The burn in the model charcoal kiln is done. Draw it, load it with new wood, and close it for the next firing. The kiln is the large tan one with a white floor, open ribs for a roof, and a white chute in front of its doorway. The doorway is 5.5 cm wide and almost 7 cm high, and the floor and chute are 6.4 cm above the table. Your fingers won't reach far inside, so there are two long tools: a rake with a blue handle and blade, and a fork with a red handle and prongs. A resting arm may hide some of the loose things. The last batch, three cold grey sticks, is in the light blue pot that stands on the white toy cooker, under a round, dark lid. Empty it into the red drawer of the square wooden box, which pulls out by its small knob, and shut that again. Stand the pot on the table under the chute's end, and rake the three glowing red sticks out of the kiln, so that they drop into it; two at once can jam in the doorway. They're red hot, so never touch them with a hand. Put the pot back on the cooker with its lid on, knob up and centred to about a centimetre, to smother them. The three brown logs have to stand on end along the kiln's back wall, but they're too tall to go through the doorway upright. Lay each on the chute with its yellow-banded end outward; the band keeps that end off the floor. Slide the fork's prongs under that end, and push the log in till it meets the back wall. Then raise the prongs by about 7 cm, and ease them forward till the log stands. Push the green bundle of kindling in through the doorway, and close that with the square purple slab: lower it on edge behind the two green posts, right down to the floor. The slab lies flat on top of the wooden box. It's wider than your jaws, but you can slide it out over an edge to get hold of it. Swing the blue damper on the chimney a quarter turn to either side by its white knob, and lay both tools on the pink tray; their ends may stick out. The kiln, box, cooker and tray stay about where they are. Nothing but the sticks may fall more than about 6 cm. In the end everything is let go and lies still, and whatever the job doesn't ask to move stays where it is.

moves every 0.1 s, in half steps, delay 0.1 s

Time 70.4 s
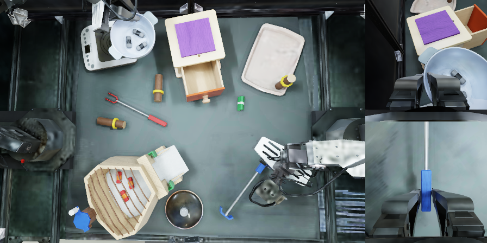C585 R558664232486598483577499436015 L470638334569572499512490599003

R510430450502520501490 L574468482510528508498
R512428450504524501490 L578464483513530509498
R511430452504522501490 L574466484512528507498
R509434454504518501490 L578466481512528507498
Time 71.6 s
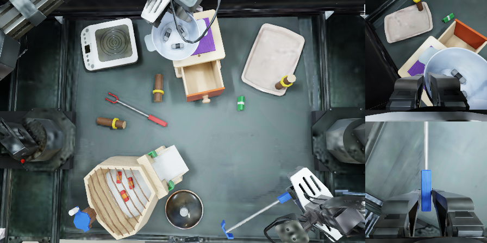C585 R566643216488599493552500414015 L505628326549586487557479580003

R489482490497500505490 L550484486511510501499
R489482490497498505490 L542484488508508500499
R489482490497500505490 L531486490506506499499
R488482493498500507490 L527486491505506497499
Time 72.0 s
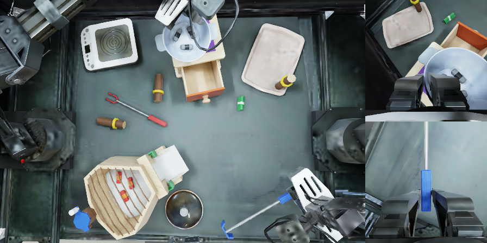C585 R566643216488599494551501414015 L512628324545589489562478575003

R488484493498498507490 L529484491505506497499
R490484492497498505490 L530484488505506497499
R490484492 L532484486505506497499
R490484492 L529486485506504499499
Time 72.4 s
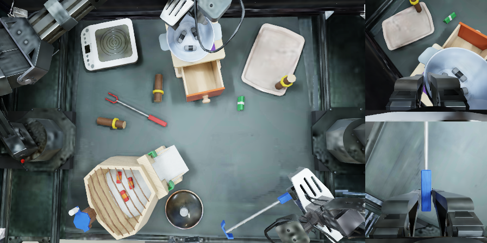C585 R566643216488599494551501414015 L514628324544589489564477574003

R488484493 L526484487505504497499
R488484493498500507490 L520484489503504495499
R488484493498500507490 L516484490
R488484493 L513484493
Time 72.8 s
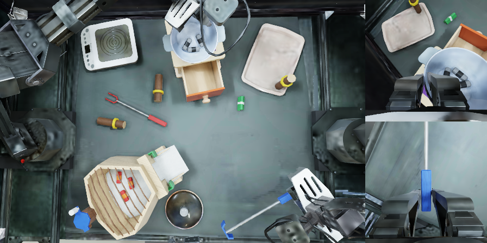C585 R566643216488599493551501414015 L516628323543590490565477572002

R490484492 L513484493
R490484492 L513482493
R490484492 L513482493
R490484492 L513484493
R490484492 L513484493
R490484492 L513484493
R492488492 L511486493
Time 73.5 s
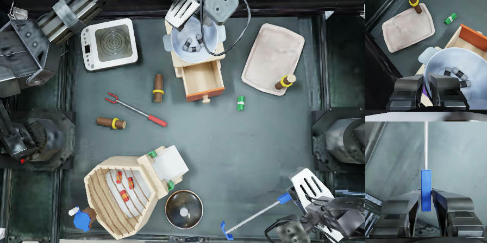C585 R566642216487599493551501414015 L517628323543590490565477572002

R495492495 L511488493
R497494497 L508488492
R495496497 L508488492
R498496499 L508488492
R498496499 L508488492
R498496499 L508488492
R498496499 L508490492
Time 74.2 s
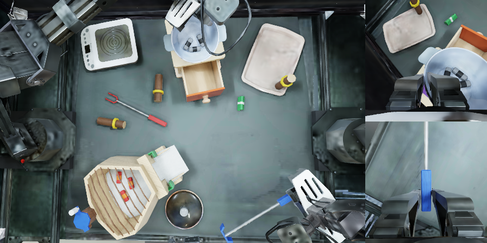C585 R565641215486599493551501414015 L517627323544589490565476572002

R498498499 L507490494
L505490497
L505490495
L505490495
L505490495
L505490495
L503490497
L503490497
L503490497
L503490497
L502490500
L502492500
L500494500
L500492500
L500496500
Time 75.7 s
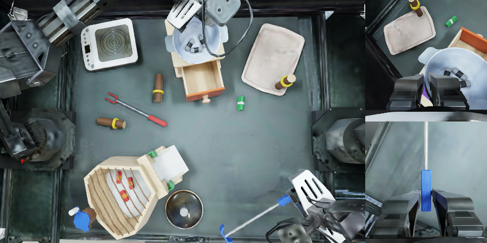C585 R565641215485599492551501414015 L518627323545589490565475572002

L500496500
L500496500
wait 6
L501496496509500504499
L502494491520500505499
L504492484531500509499
L505496478538498511499
L505500478543498514499
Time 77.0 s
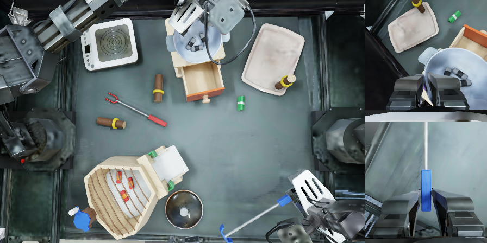C585 R565641215485599492551501414015 L519624321543590502566467568002

L503504481545498516499
L502506481545500516499
L502506481545500516499
L500508482545500516499
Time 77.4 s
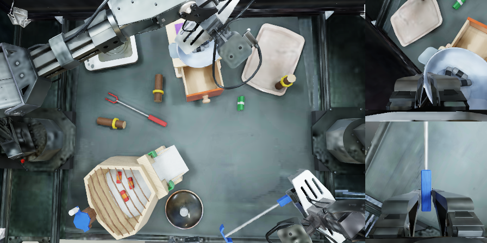C585 R565641215485599492551501414015 L521623317536589526568455558002

L501510479547500515499
L501512479547498515499
L503514479547500515499
L504516476547500517499
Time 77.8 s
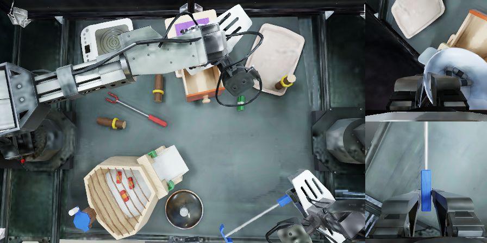C585 R565641215485599492551501414015 L522623312530582549571447545002

L502518477549500517499
L503526479547500517499
L503532479546500520499
L503536481542500519499
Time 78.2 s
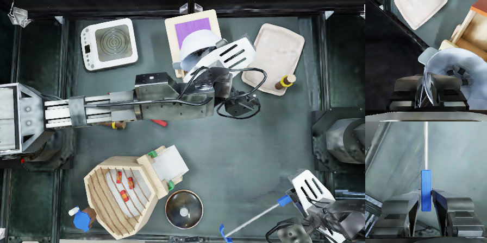C585 R565641215485599492551501414015 L523622307526568569574440530002

L502534485540498519499
L502534485537498518499
L502532483537500518499
L504532483537500518499
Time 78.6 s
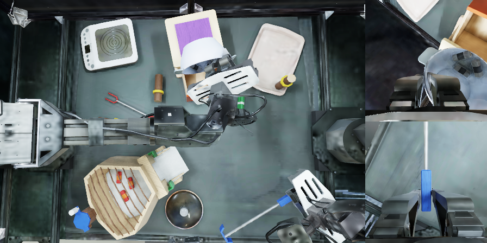C585 R565641215485599492551501414015 L524623303522553582578440518002

L504530483539500517499
L504528483537500516499
L504528483536500514499
L502526485534500514499
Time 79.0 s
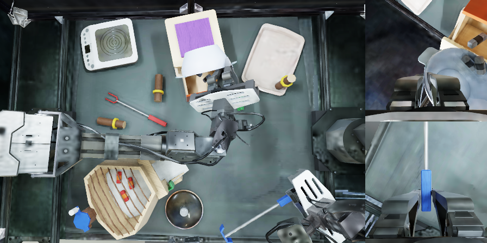C585 R565641215485599492551501414015 L525625299519538591581442507002

L502528485534500514499
L500524492526500512499
L500524492523500511499
L502522491523500511499
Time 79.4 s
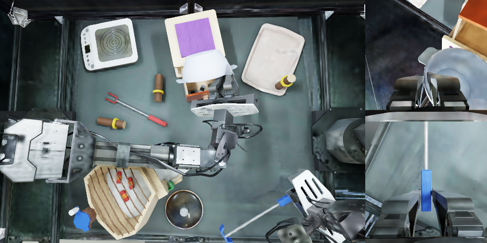C585 R565641215485599492551501414015 L526626296518525595584445499002

L502524491523500511499
L503524489523500511499
L503522487525500510499
L502516491520500507499
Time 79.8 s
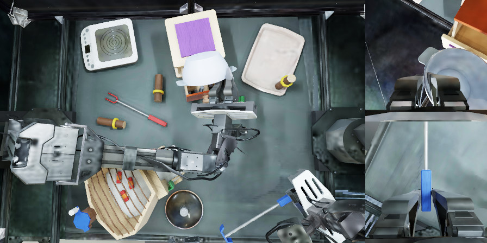C585 R565641215485599492551501414015 L526628294516516597586449494002

L503514495514500505499
L502510500509500502499
L502510501509500502499
L502510501507500502499
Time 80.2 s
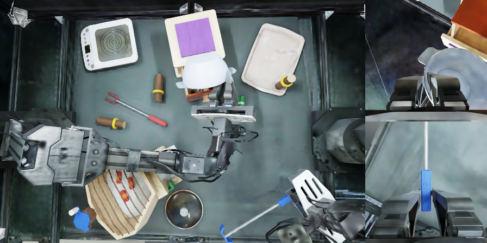C585 R565641215485599492551501414015 L526628293516512598587451492002

L502512500507500502499
L502512500507500502499
L502510500507500502499
L502510500507502502499
L502510500507502502499
L502512500505502503499
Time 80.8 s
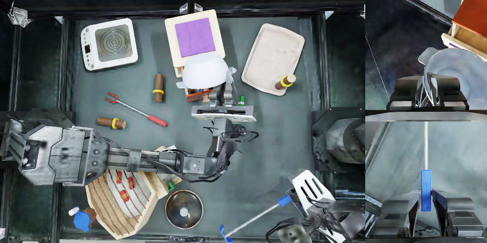C585 R565641215485599492551501414015 L526628293516511598586450492002

L502514500505500505499
L502512500507500504499
L500512500507500504499
L500512500507502504499
L502512500505502505499
L502512500505502505499
L500512500505500505499
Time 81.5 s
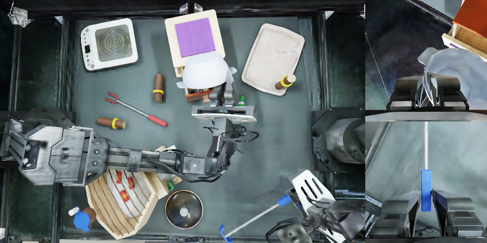C585 R565641215485599492551501414015 L526628293516511598586450492002

L500512500507500504499
L498506507496500501499
L497502513487502499499
L494492524474500494499
L488476536467498490499
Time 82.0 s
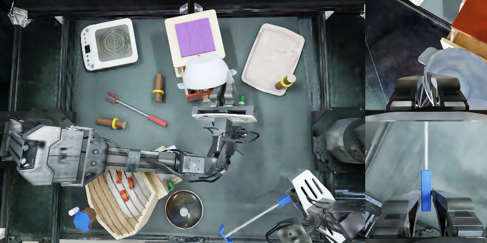C585 R565641215485599492551501414015 L526629293517518597586449494002

L485474547462498489499
L482476552460498489499
L481478550460498489499
L482482546460498489499
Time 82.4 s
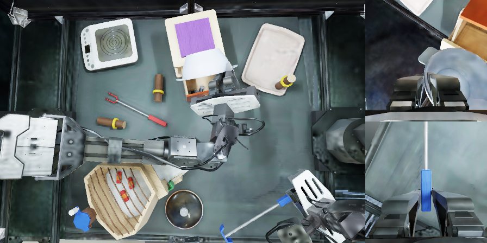C585 R565641215485599492551501414015 L525625298520540589582443508002

L485488547461496491499
L487486547458496490499
L487482547458498488499
L487482548460498487499
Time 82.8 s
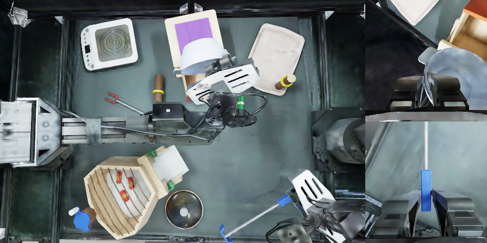C585 R565641215485599492551501414015 L523623303522561576579443523002

L487486547460496487499
L486488545458496488499
L486490545458496488499
L488490544457496486499
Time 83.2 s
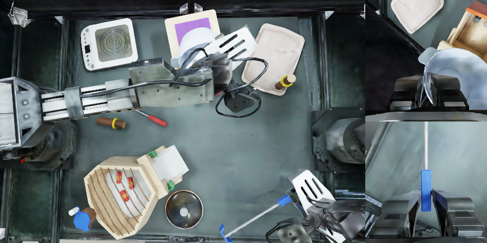C585 R565641215485599492551501414015 L522620309527578557575446538002

L489494531458498488499
L490500519456500490499
L497506480460506496499
L502516448463510499499
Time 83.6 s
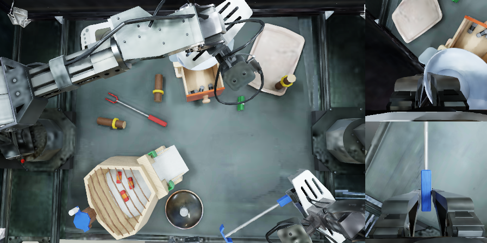C585 R565641215485599492551501414015 L521619312533588535572452551002

L504518448473508500499
L506524441473510500499
L506528433471512501499
L503530437474512502499
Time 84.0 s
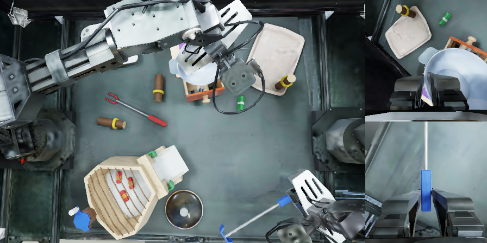C585 R565641215485599492551501414015 L522621302537592516574461555002

L503540435472512505499
L501546430468514504499
L501546438472512505499
L501552438472512505499
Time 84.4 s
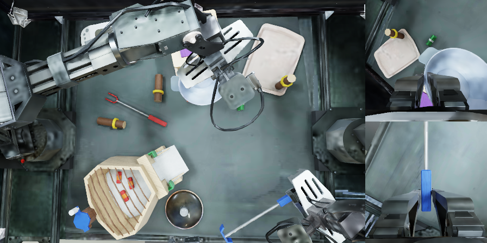C585 R565641215485599492551501414015 L523624290538593497578470555002

L504558433470514505499
L501558438472512505499
L503566437471512507499
L502574434467514508499
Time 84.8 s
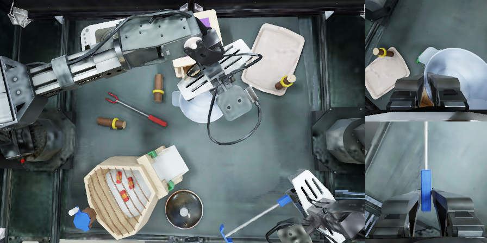C585 R565641215485599492551501414015 L524628280538590480582477552002

L502572440469512508499
L499576438469512508499
L501582436467514508499
L499578445471512509499
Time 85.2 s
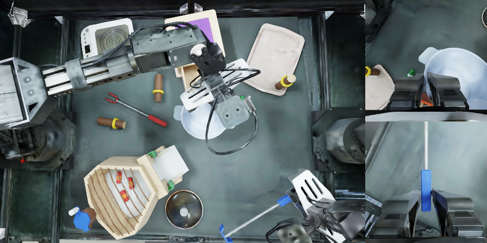C585 R565641215485599492551501414015 L526635269536585462586486548002

L498580443469512508499
L497582439467514508499
L497578447469512508499
L494576452473510509499
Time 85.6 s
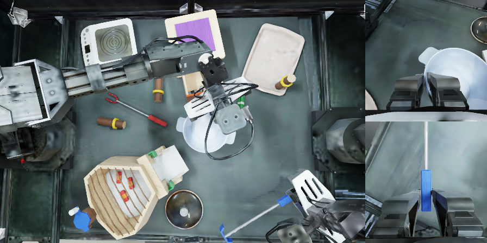C585 R565641215485599492551501414015 L527644260532578446590493543002

L494570458475510508499
L492566461478508510499
L492560467482508509499
L491552473485506508499
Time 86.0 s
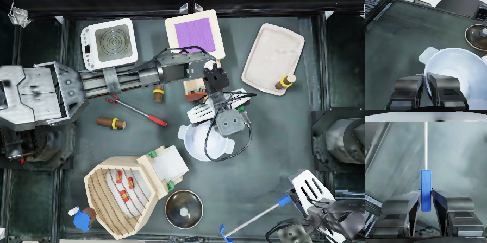C585 R565641215485599492551501414015 L528650254528570435592498539002

L491542482489504507499
L491540488492502508499
L490542492494502508499
L490546492494502508499
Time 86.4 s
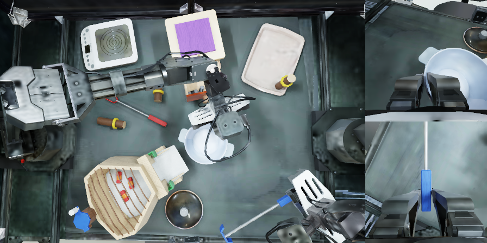C585 R565641215485599492551501414015 L528653251527568431593500537002

L490544492496502507499
L489546490496502507499
L488542493496502507499
L488538493496502507499
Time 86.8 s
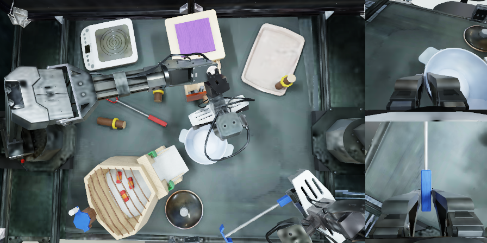C585 R565641215485599492551501414015 L528656251526567431593500536002

L488532495496500507499
L488532495496500507499
L488532495496500509499
L488530495496502509499
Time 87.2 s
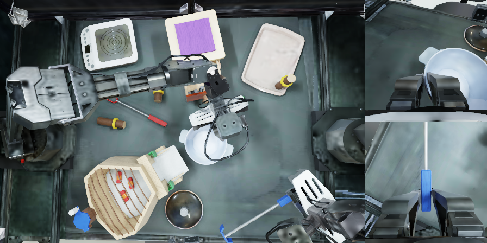C585 R565641215485599492551501414015 L528657251527567430593501536002

L488530495498502507499
L489528497498500507499
L491526496498500507499
L489526497498500507499
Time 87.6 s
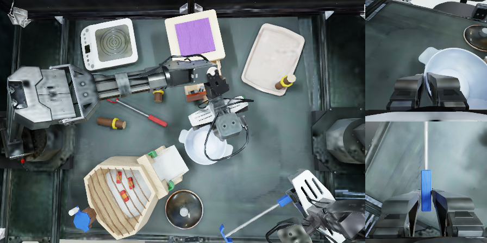C585 R565641215485599492551501414015 L528657251526567430593501536002

L488526495498500507499
L488526495498500507499
L488524495498502507499
L488524495498502507499
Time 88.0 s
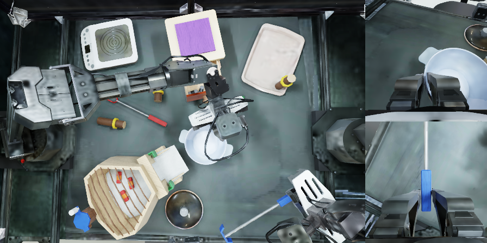C585 R565641215485599492551501414015 L528657251526567430593501536002

L488524495498502507499
L489524497498502507499
L489524497498502507499
L491524496498500507499
L491524496498500507499
L491524496498500507499
L491524496498502507499
L491524496498502507499
L491524496498500507499
L491524496498500507499
L491524498498500507499
L491526496498500507499
L491526496498500507499
L491520496498500507499
L491514496498502507499
L491510496498502507499
L493506496
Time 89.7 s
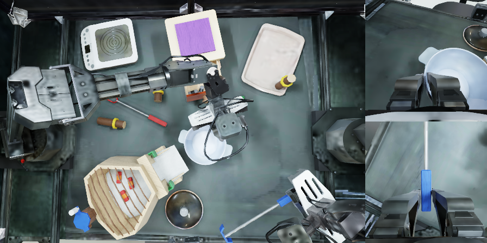C585 R565641215485599492551501414015 L527657250526567430593502536002

L493508498
L493510498
L493510498
L495510497
L495510497
L495510497
L493510498
L493510498
L496510499
L496510499
L496510499
L496510499
L496510499
L496510499
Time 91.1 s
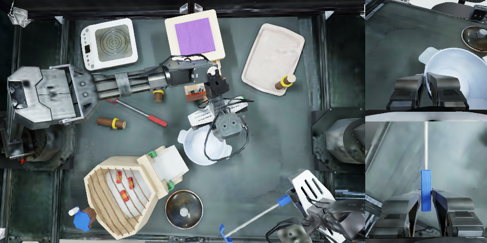C585 R565641215485599492551501414015 L527657250524566429594503535002

L496510499
L496510499
L496510499
L496510499
L498510499
L498510499
L498508499
L498508499
L498508499
L498506499
L498506499
L495526497
L491544496499500504499
L491554496
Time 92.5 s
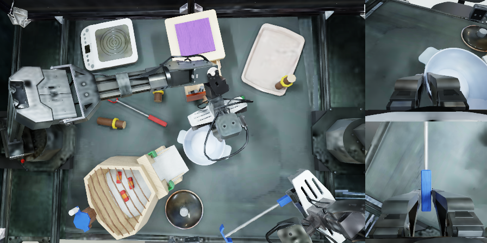C585 R565641215485599492551501414015 L527659250524567429593504535002

L493548496
L495542495
L495540495
L495528497
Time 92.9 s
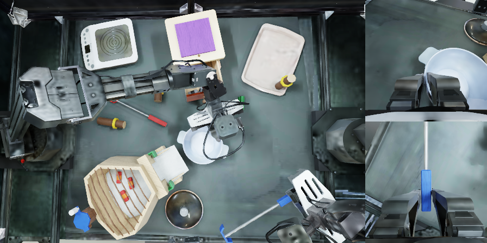C585 R565641215485599492551501414015 L526665250524567429593505536002

L493524496
L491522498
L491520498
L491520498
